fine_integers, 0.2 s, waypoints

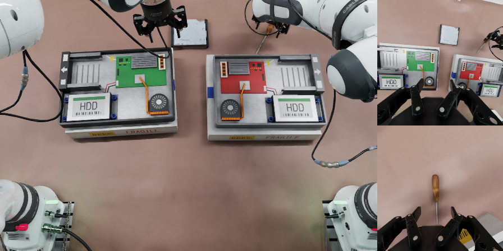R 685 -296 46, 2 -3 -100, -49 -87 2, 83. L 461 90 309, 1 -10 -99, 13 -99 10, 75. Camera -95 19 1042, 35 0 -94, 0 -100 0
68522,-29608,4602,30149,-7938,422,8309,46132,8985,30931,30308,1978,-24,7523

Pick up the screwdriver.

67963,-29113,2694,30375,-7868,-40,8355,45053,9278,32315,30963,2563,107,7472
